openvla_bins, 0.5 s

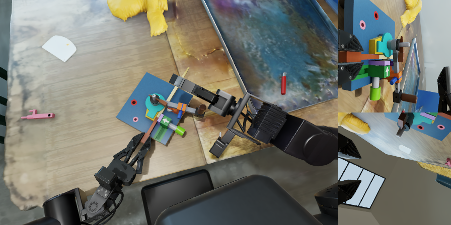R 21 -88 509, -84 -48 26, -32 3 -95, 38. L -83 90 643, 46 -71 54, 88 45 -17, 19. Camera 709, 0 -32 -95

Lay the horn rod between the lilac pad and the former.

128 128 128 128 128 128 97 130 125 129 128 128 128 0
